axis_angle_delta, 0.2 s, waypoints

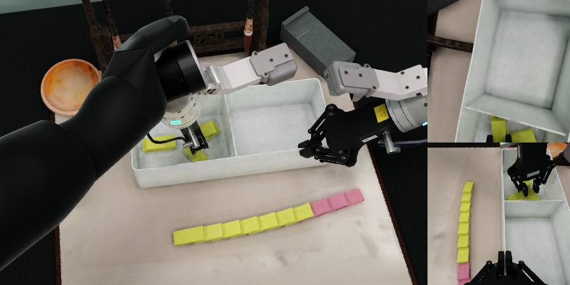R 490 -141 69, 0 76 -64, 100 0 0, 2. L 556 14 34, 21 -12 -97, -95 -26 -17, 19. Camera 161 35 804, 44 -6 -90, -13 -99 0

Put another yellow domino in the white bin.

right position: 0.0 0.0 0.0; rotation: 0.63 -0.45 -0.64 0.4; gripper: 0.0
left position: 0.1 -0.1 0.0; rotation: -0.18 -0.85 -0.49 0.2; gripper: 0.8
